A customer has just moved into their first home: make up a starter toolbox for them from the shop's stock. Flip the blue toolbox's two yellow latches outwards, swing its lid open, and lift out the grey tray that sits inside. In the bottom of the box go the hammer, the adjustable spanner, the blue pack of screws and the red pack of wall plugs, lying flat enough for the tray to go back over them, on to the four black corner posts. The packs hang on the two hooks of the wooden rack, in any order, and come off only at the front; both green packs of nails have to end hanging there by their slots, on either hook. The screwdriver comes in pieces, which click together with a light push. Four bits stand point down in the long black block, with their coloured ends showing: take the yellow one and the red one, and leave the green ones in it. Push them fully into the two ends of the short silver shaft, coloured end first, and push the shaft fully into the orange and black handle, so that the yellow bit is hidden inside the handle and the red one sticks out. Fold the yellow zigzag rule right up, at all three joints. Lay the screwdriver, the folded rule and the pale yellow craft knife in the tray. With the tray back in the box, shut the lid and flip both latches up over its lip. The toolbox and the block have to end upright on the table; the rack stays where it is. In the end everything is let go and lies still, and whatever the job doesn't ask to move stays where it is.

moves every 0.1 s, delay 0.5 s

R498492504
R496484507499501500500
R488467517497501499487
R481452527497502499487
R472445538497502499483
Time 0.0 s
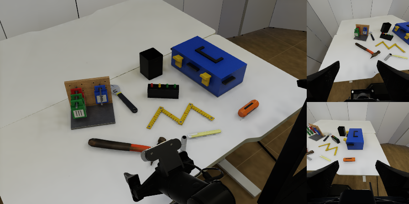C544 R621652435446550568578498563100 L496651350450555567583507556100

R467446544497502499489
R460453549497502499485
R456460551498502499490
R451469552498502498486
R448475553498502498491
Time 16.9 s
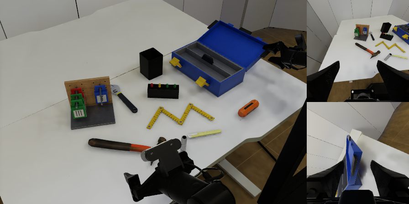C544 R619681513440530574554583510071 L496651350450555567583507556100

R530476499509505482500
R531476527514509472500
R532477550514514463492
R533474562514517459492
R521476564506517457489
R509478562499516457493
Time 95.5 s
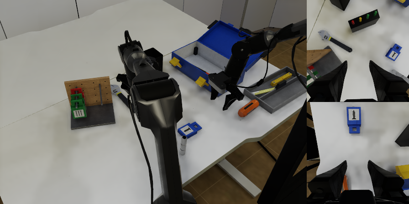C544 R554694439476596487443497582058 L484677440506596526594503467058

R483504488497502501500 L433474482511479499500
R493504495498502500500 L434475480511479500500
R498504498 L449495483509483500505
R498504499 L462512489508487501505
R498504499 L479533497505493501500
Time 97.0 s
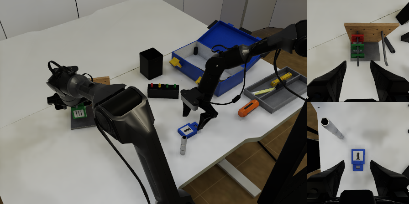C544 R533696422473594480442500581068 L436678429490587548598500521062

L499505501
L500503501
hold
hold
hold
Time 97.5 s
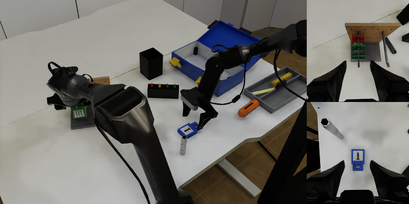C544 R532696422472594480442500581068 L435678430489587548598501521062

R498506499
R495513498
R492522496
R490528494
R491525494
R492520494
R495510496
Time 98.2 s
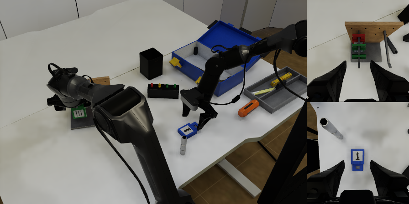C544 R532697423472594480442500582068 L435679430489587548598501521062

R497503498
hold
hold
hold
hold
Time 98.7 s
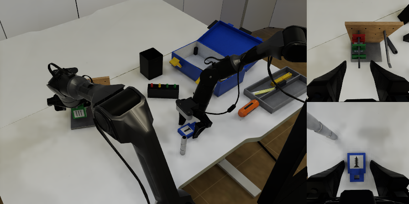C544 R529707421472594480444501583068 L435679430489587548598501521062

R500501498500499501460
R500501498500500501460
R500493500500500500460
R502485501500501500460
R499471515500506500460
R493457530501511500460
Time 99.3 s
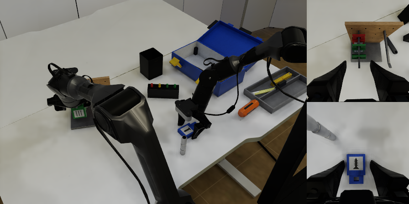C544 R528707421472594480443500582054 L435679430489587548598501521062

R490453550503518501490
R491456566504524500490
R496463575505527500490
R500467578505529499490
R505474579505530499490
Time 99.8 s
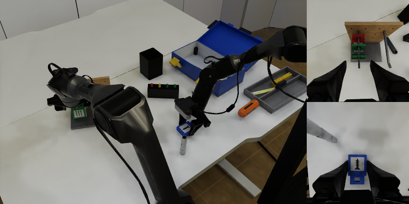C544 R526701423470593481446500584045 L435679430489587548598501521062

R508479580505531499490
R513484580505531499490
R517486581505532500490
R522488581505532500490
R525490581506533501490
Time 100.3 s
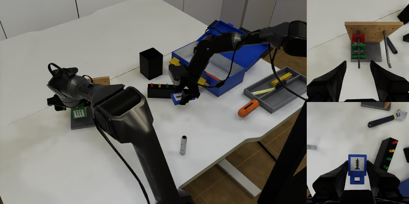C544 R521686451464593498478493597045 L435679430489587548598501521062

R529492580506533502490
R532493579507533503490
R536496577507532504490
R538497577508532504490
R539499573508530505490
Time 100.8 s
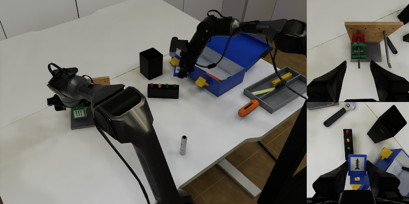C544 R525681480466593517516487598045 L435679430489587548598501521062

R540501570509529506490
R533502555508522505490
R526502542506517504490
R515499525504509503490
R507496514503505502490
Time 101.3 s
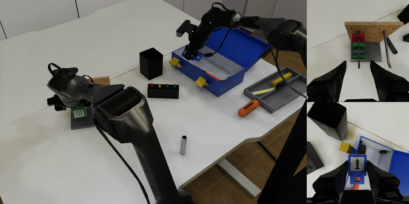C544 R538682513477589539559481578045 L435679430489587548598501521062

R504495508503502501490
R503494506503502501490
R503495506503501501490
R504495505
R504496504
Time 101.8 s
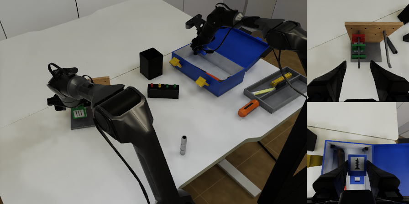C544 R547684527482586548575480563045 L435679430489587548598501521062

R504496503
R503496502
R501496501
R500497500
R500498500
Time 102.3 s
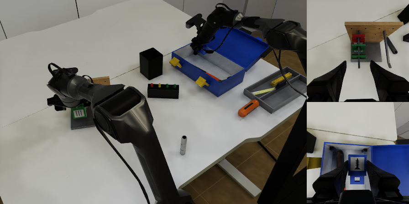C544 R547684528482585550575479563045 L435679430489587548598501521062

hold
hold
hold
hold
R499506500499500499490
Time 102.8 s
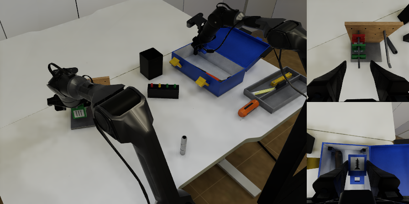C544 R547683529482584551576479562045 L435679430489587548598501521062

R499512500498500498490
R498527500497500497490
R497542500495500496490
R497548499495500495490
R496546499496500496490
R496534500498500498490
R495523500
R495514499
R496509498
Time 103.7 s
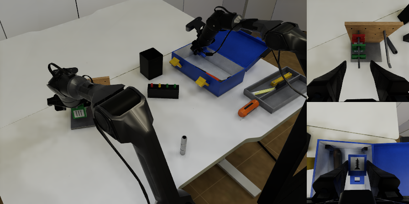C544 R548693529485587547575479563045 L435679430489587548598501521062

R498509497
R498509497
R498509496
R498509496
R499507497499499499514
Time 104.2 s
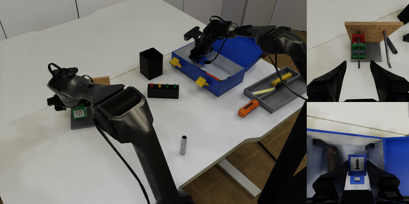C544 R547700530486587547575479562045 L435679430489587548598501521062

R499505498499500499507
R499503499499500500506
hold
hold
R499498500
